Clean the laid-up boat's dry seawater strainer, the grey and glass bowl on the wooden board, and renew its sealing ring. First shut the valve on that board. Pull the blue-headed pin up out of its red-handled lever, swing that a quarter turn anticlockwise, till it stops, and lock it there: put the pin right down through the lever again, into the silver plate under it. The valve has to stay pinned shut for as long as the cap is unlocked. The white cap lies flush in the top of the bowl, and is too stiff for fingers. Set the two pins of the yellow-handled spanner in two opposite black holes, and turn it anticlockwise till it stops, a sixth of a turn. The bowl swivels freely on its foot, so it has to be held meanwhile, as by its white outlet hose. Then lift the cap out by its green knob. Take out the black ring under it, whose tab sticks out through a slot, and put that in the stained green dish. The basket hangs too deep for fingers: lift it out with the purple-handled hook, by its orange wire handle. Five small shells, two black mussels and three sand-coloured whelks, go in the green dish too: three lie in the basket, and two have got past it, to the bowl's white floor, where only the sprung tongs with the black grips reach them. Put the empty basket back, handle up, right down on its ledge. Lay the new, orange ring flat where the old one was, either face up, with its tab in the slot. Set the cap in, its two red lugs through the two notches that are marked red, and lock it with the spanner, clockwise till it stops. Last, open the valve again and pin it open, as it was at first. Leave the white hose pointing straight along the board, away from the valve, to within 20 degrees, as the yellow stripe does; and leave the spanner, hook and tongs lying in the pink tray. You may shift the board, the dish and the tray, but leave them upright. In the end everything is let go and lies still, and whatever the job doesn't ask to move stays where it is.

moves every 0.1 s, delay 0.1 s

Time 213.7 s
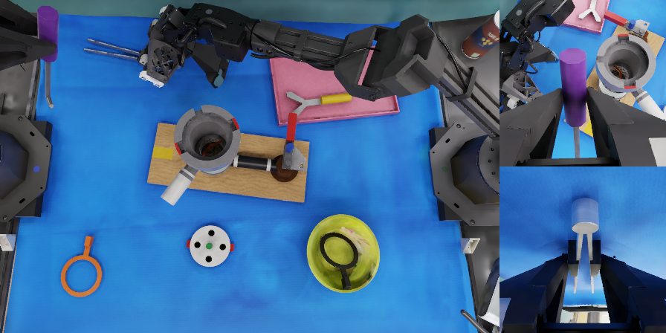C578 R451665344439578513479500402021 L455577298570565529539499408015

hold
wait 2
R510489500500500499500 L500514502499500506490
R519477499499500497500 L498528505497500511490
R525468498499500496500 L497536507496500514490
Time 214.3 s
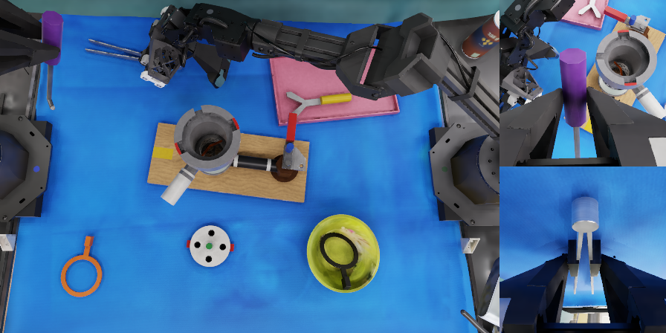C578 R453665343440579513479500402021 L455579298568568528538500407015

R530465499 L496538509495500514490
R536467500 L496537508495500514490
R540472502 L496537507495500514490
R527481503 L497524505497500510490
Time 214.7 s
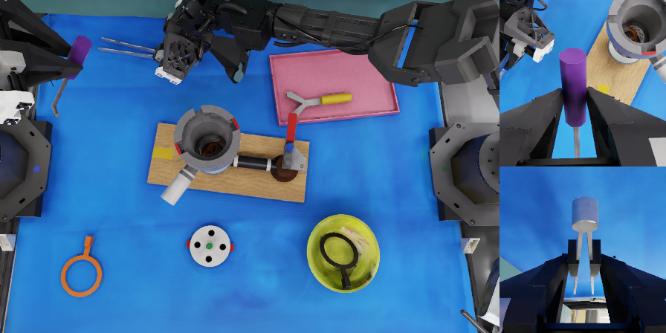C578 R463656341443581512480500402021 L455592301555580524537502407015

R528485502 L497523505496500509490
R534487498 L497528505495500511490
R541485498 L495535507495500513490
R529487501 L496524505496500509490
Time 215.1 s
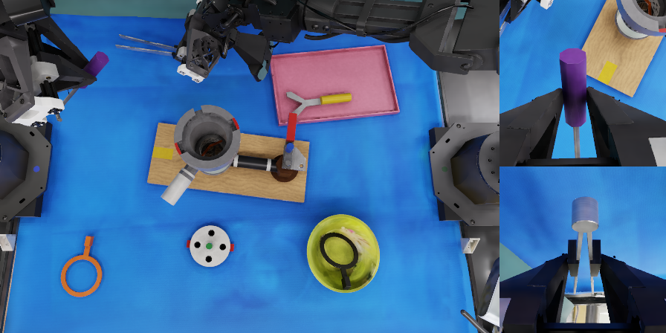C578 R474652339443581512480500402021 L454603302544588519535503407015

R530489501 L497523505496500509490
R535489499 L497528506496500511490
R541487499500501501500 L496534507495500513490
R542486499 L495536507495500514490
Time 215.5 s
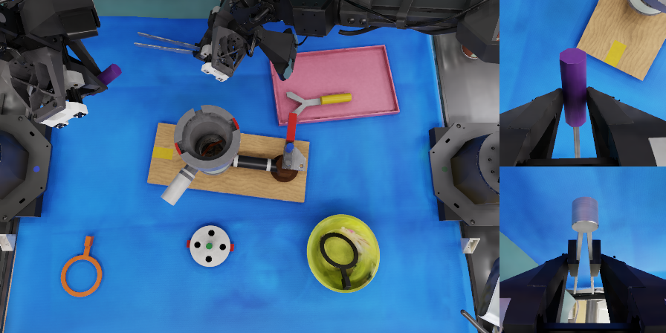C578 R484648338442581512480500402021 L454613304532593515534503406015

R543487499500502502500 L495536507494500514490
R542488498 L495535507494500513490
R542489498500501502500 L495535507494500513490
R544490498 L495535507494500513490
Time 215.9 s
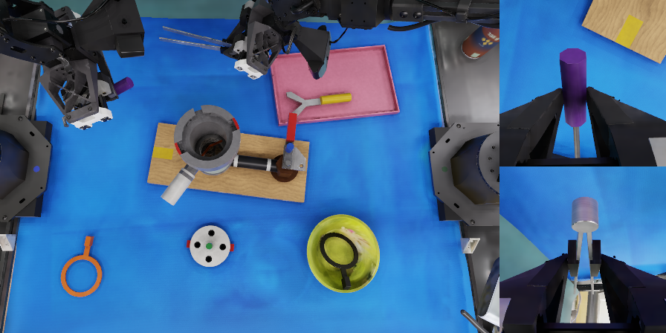C578 R498642337440579512480500402021 L452626306516598509532503405015

R544492499 L495535506494500513490
R543492499500502501500 L495534506494501514490
R543493498 L495535506494500514490
R543494497 L495532506494500513490
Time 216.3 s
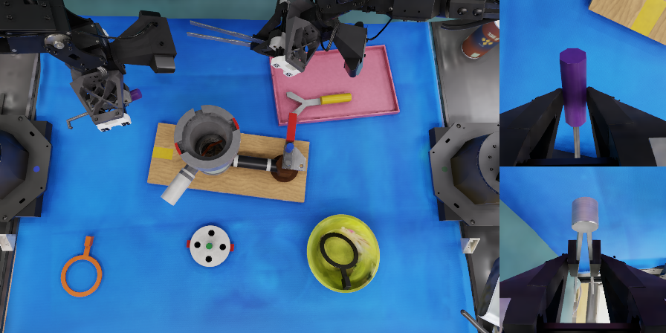C578 R512637336438577513480500402021 L451639308498600502530502405015

R543496496 L496530506494500513490
R541498496 L497526505495500511490
R536500497 L498522504496500510490
R530502497 L498517503496500508490
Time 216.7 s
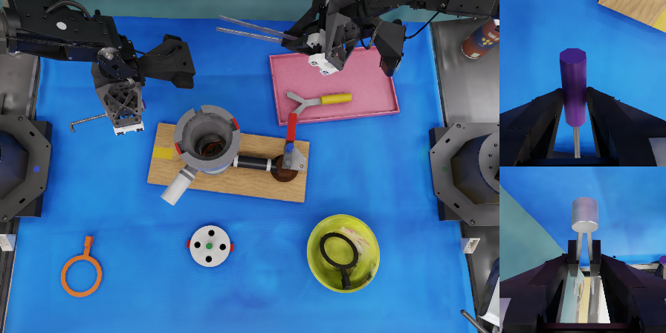C578 R525632335437576514479501402021 L449652309481598495528501404015

R521505497 L499509503497500505490
R512508498 L502506503499499500490
R507510499 L504505504
R505511499 L505506504501499497490
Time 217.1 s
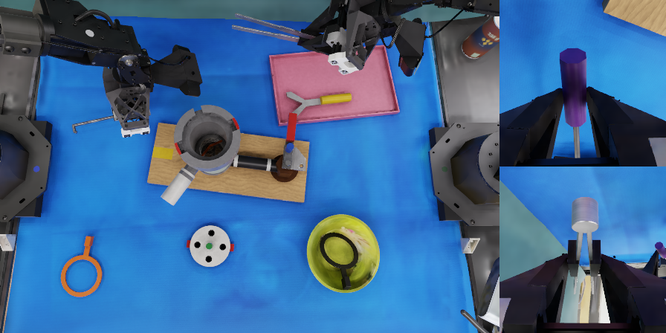C578 R530630334437576514479501402021 L448657309475596493527500404015

R504510499 L503505503501499497490
R504510499 L502505502
R504511499 L500505501
R504510500 L500505502500498498490
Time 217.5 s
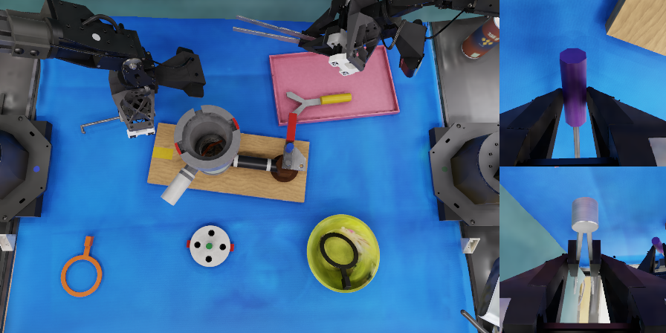C578 R531631334437576514479500402021 L450661310477597494527501404015

R502507500 L500504501
R501506500
R501505499 L498498501
R500502500 L498496501
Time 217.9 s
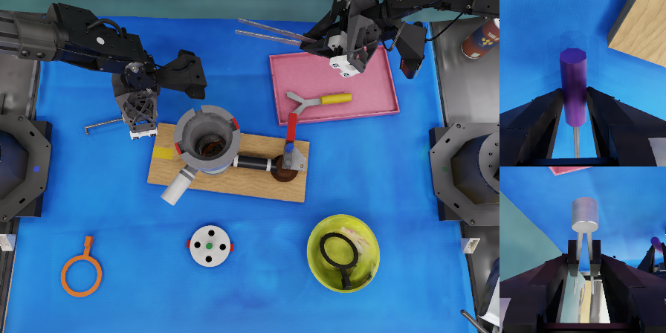C578 R532632334438577513479500402021 L451663311478597495527501404015

L498496501
L498496501
L498496500
L499497500
L500496500
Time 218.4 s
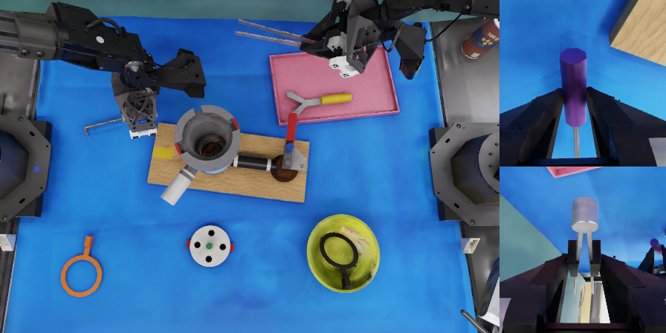C578 R532633334438577513479500402021 L450663311478597494528500404015

L500497500
L500497500
L500499501
hold
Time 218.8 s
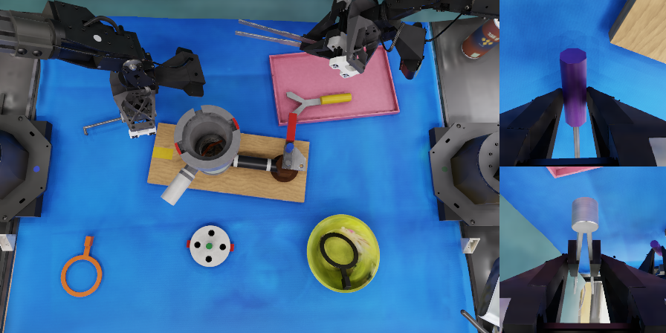C578 R532633334438577513479500402021 L450662311479598494529500404015

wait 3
L500500500500501500514
L500500500500501500510
L500500500500501500508
hold
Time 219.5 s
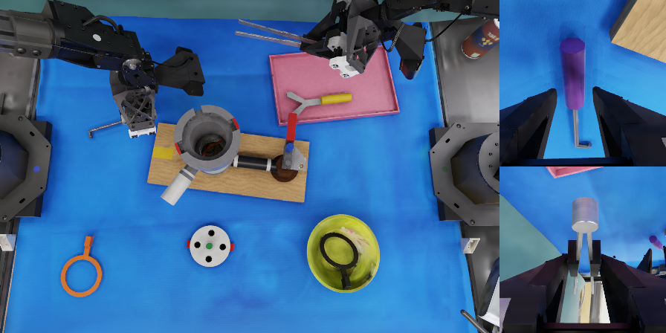C578 R532633334438578513479500402021 L450662311479598494529500404025

hold
hold
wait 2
L505492501501500498500
L509484503502500495500
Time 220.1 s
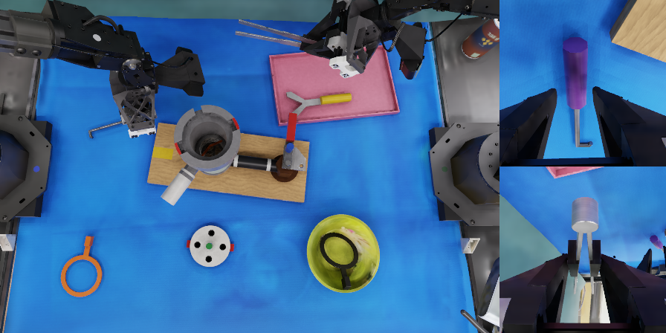C578 R532633334438578513479500402021 L450662311479598494528500404025

L508477503502500496500
L507474502
L503474499498500506500
L500474497495500514500
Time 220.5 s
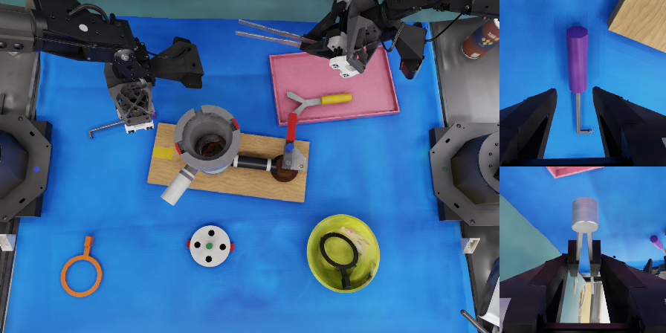C578 R532633334438578513479500402021 L451655311481598495529501404025

L501484498494500519506
L503497498493501522506
L505505499494501523507
L504508498494501523500
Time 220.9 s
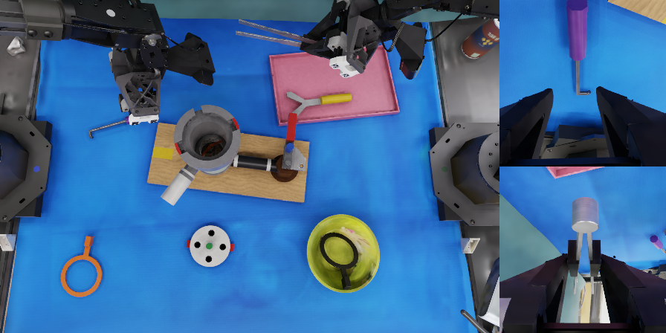C578 R532633334438578513479500402021 L451650311460591488528500404031

L504508499496501517505
L503508498497501511500
L503509498498500508500
L504509498498500507500
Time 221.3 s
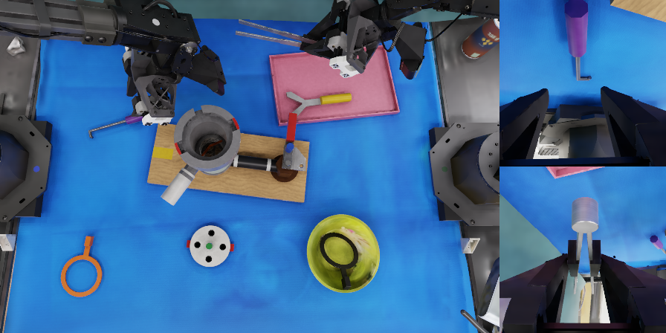C578 R532633334438578513479500402021 L451652311443581483528499404036

L503509498498500508500
L503506498499500505500
L503503498
L503502498
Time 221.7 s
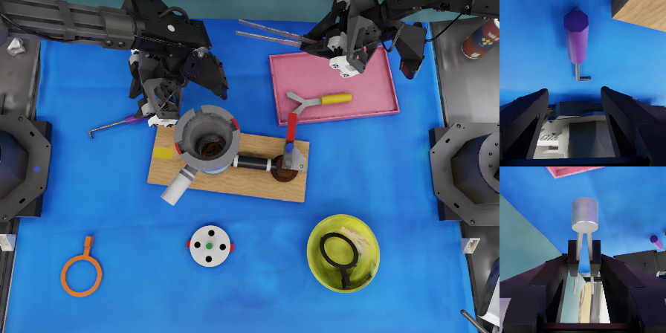C578 R532633334438578513479500402021 L451655312438576481528499404036

L502501498
L502501498
L502501498
L502500499
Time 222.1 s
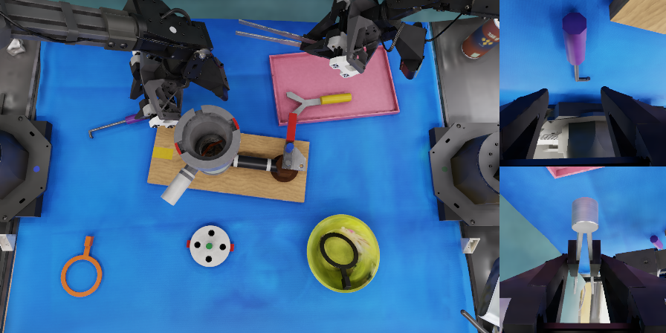C578 R532633334438578513479500402021 L451655311438576481528499404036

hold
hold
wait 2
L497508499500500501500
L496514499499500502500
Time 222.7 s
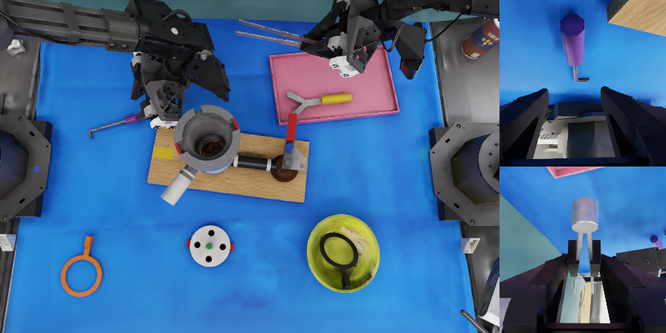C578 R532633334438578513479500402021 L452655311438576482528500404036

L495515498
L496514498
L497512499
L498511499500501500500
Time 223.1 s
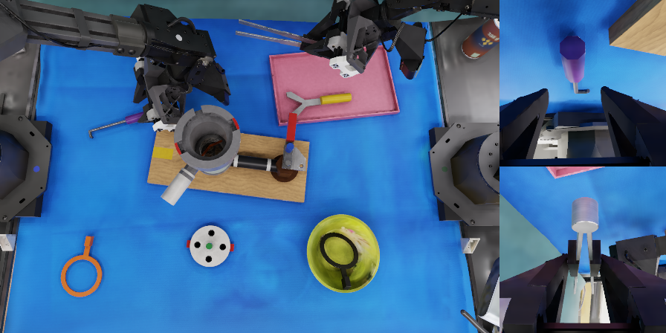C578 R532633334438578513479500402021 L452660311437575481528499404036

L498508499
L497507499
L497509498
L496510499
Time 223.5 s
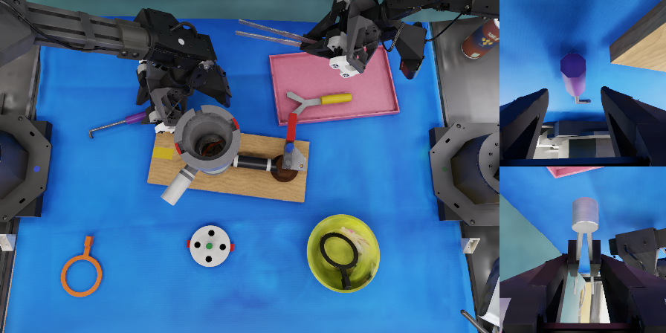C578 R532633334438578513479500402021 L452662311438576482527500404036

L496508499
L496505499
L496503499
L496502498
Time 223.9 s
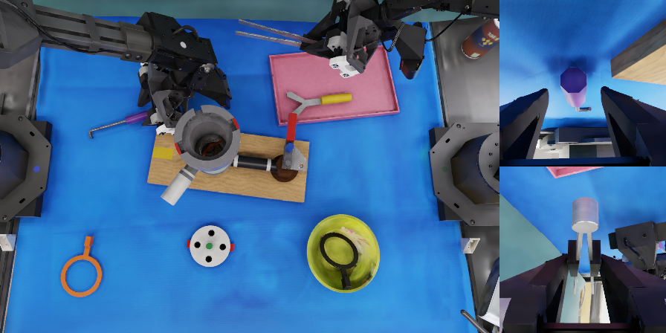C578 R532633334438578513479500402021 L452664311438576482527500404036

L496502498
L496501499
L498500499
hold
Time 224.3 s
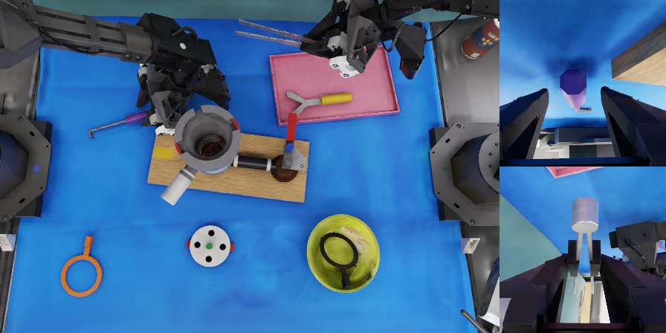C578 R532633334438578513479500402021 L451665311437576482527500404036

hold
L499500500500500500464
L500500500500500499464
L500500500500500499478
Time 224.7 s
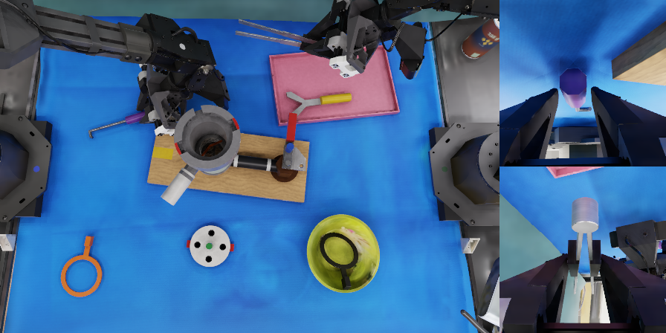C578 R532633334438578513479500402021 L451665311437575482527500404019

L500500500500500499486
L501499500500499499486
L501500500500500499486
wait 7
L505481501504499494490
L510463501508498489490
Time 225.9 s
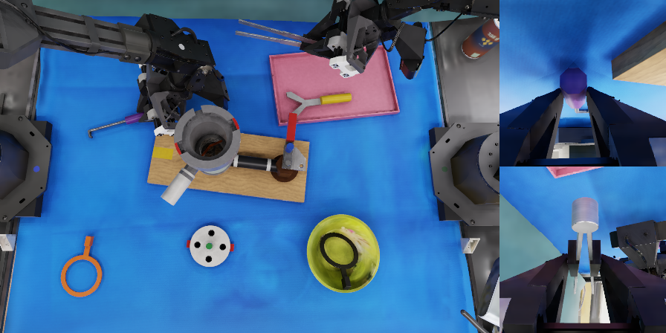C578 R532633334438578513479500402021 L451665311438576482527500404015

L510450500511497485490
L508449498513496484490
L507450497514496483490
L507451496514496483490
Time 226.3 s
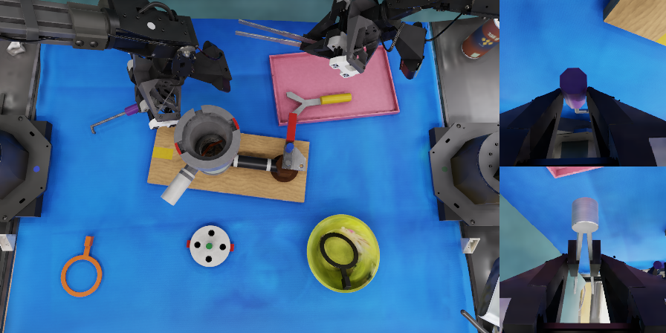C578 R532633334438578513479500402021 L455649311454588491532507405015

L507451496513496483490
L508451496512495483490
L508452496512495483490
L509452496513495483490
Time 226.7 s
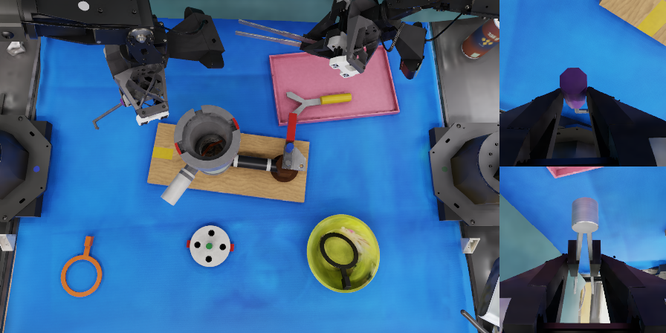C578 R532633334438578513479500402021 L458632309474597504540514409015

L509452497512495482490
L511451497512495481490
L511450498512494480490
L513448497512495480490
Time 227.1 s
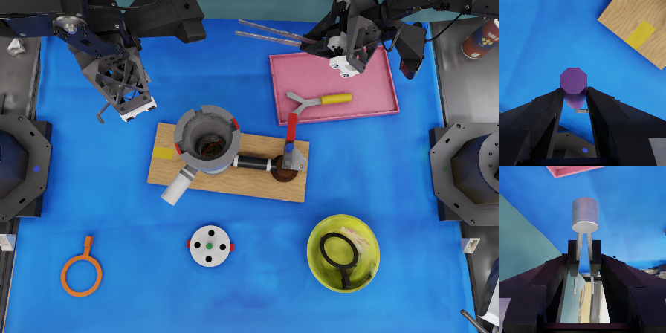C578 R532633334438578513479500402021 L460616307495598517549517415015

L514449496511495480490
L514449496510495480490
L517453493510495481490
L520456489510495482490
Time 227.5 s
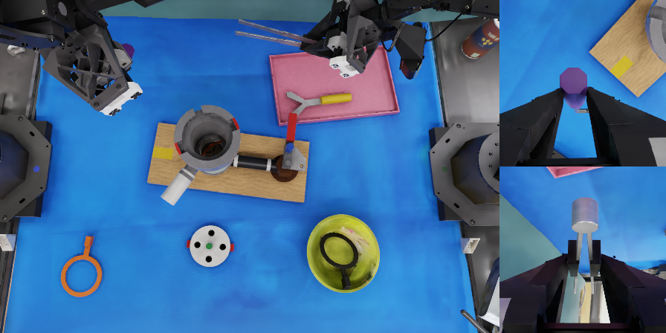C578 R532633334438578513479500402021 L464599305516594529559514420015

L526467484510495483490
L532475480510496483490
L536486479510497482490
L536494482509498484490
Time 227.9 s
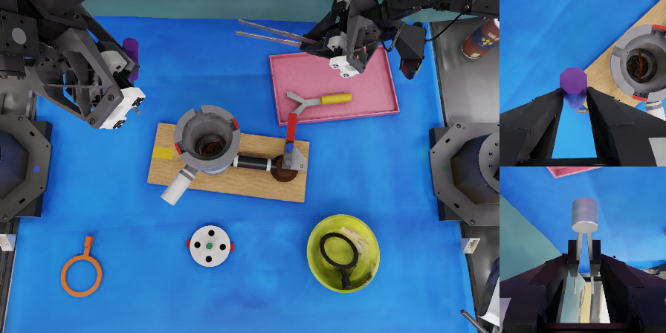C578 R532633334438578513479500402021 L472589299534585540567509426015

L532499486508498487490
L521503492506499494490
L516508495505499496490
L514511497504498496490
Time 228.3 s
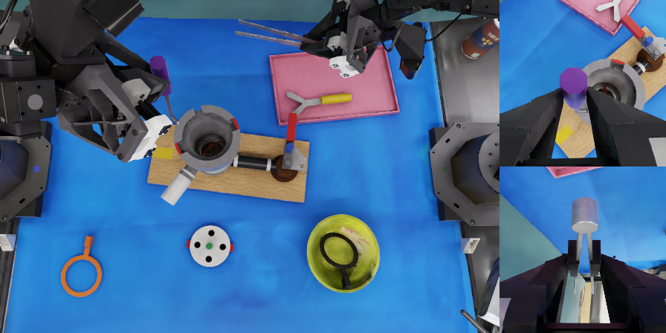C578 R532633334438578513479500402021 L480587294546576546569503428015

L514513495504499497490
L513512495504500498490
L512510496504499498490
L510509498503499498490
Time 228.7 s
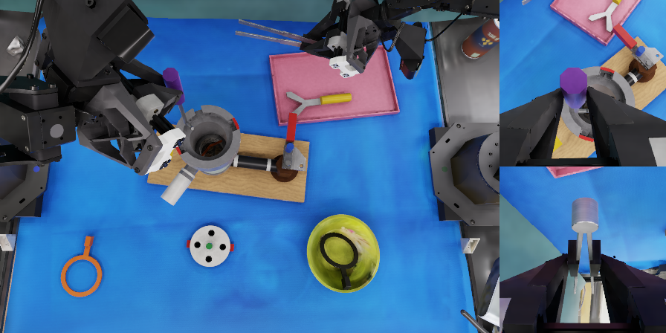C578 R532633334438578513479500402021 L483590292549572549570500429015

L510509498503499498490
L510509498503500499490
L509509498504499499490
L507507499503499500490
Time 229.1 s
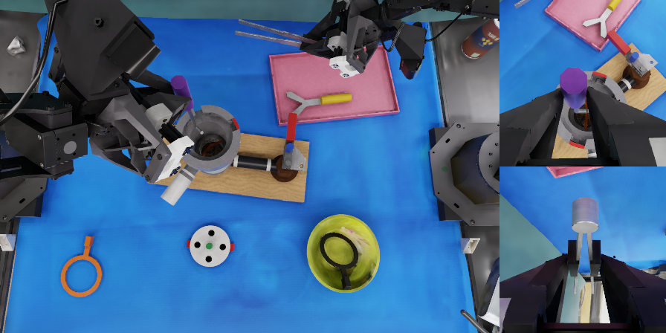C578 R532633334438578513479500402021 L485592291551570550571499429015

L506505499
L505503501
L504504502
L504503502
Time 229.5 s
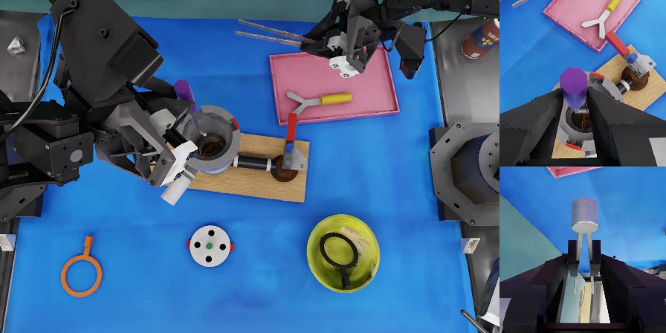C578 R532633334438578513479500402021 L486593290551570550571499430015

L504503502
L503502501
L502500501
L501498501
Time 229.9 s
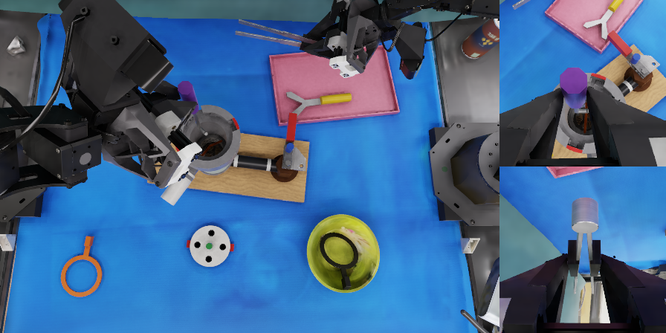C578 R532633334438578513479500402021 L486594291550569552571501430015

L501498500
L501498500
L501498500
hold
hold
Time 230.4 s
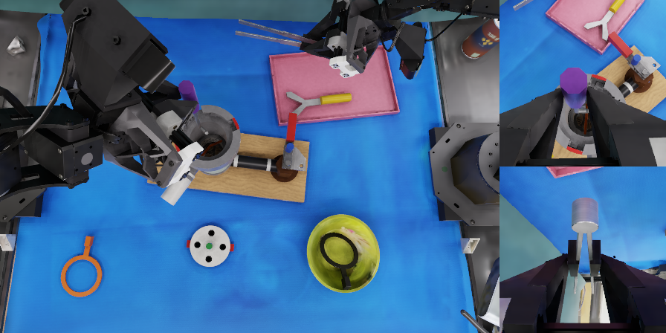C578 R532633334438578513479500402021 L487593291550569552571501430015

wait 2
L498514502500500502490
L496528506499500505490
L494534508499500505490
L492532511499499503490
L493527511
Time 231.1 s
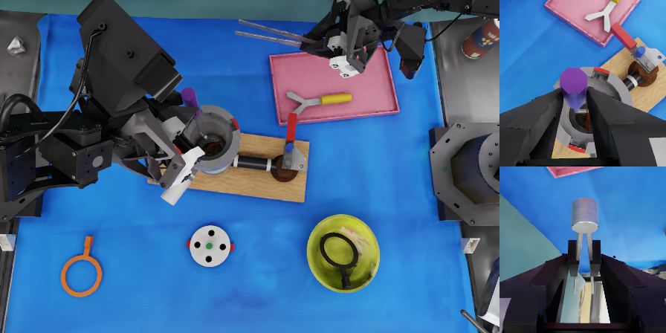C578 R532633334438578513479500402021 L486600291549571551571502429015

L493524509
L495520507500499500490
L496519505
L497519503
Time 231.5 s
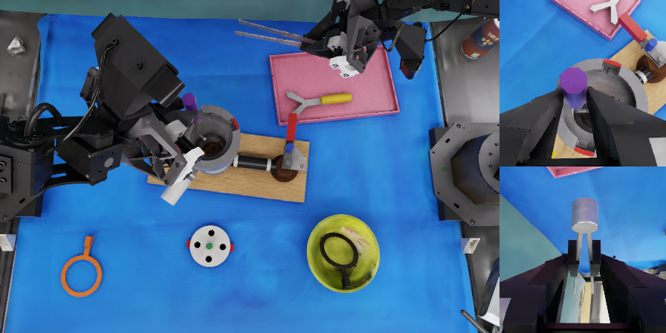C578 R532633334438578513479500402021 L485607293549571551571501430015

L497520502500500501490
L497520503
L498520502500500500490
L498515502
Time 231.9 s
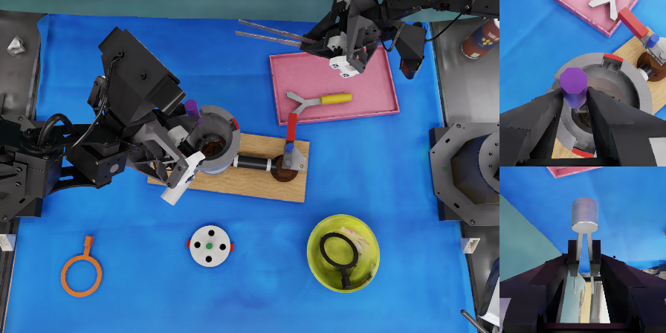C578 R532633334438578513479500402021 L485612293550571550571500430015

L498509503
L497507503
L497506503
L497507503
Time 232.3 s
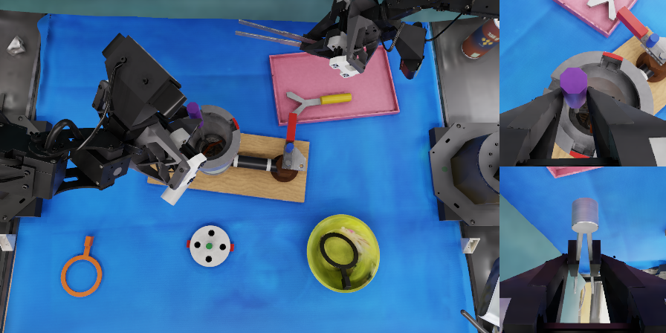C578 R532633334438578513479500402021 L486614293551570550571499429015

L496506503
L497504502
L499502502
L502501499
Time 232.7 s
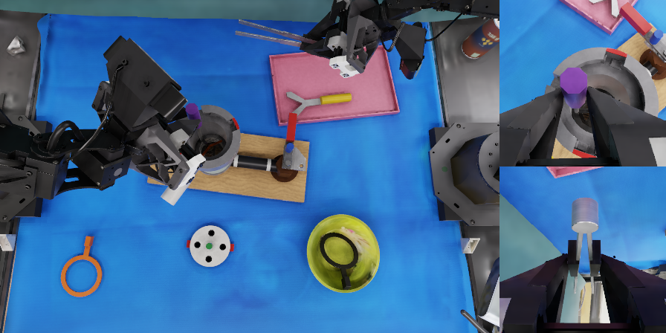C578 R532633334438578513479500402021 L485615293550571550571500429015

L506501495
L508500492
L511497489
L508497490
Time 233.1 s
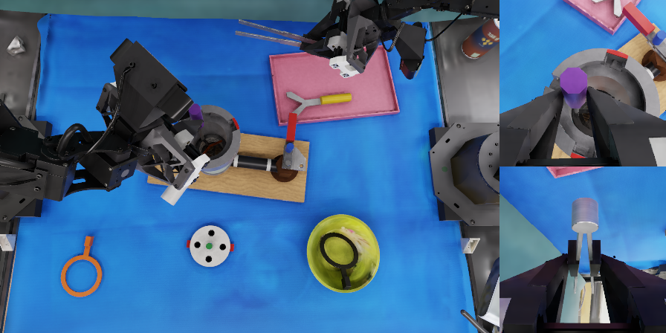C578 R532633334438578513479500402021 L486616293548571551572501431015

L505497491
L503496493
L503495494
L503495494
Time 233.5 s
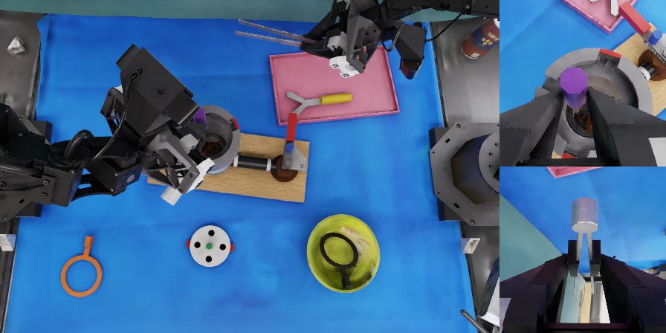C578 R532633334438578513479500402021 L487616292548571551572502430015

L503497495
L504491497499501497490
L505485498499500496490
L505479498499500496490
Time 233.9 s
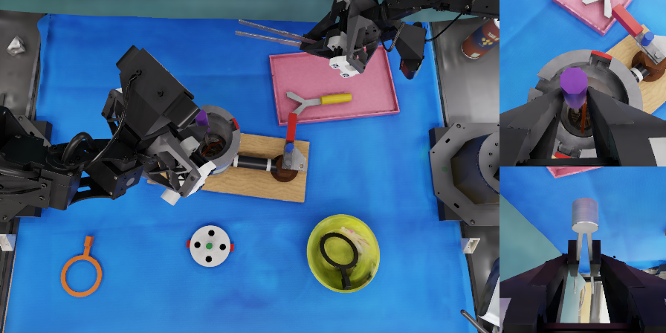C578 R532633334438578513479500402021 L488615291550570551571500430015

L503475499499500496490
L501464500499501497490
L500455500
L500448501500500497490
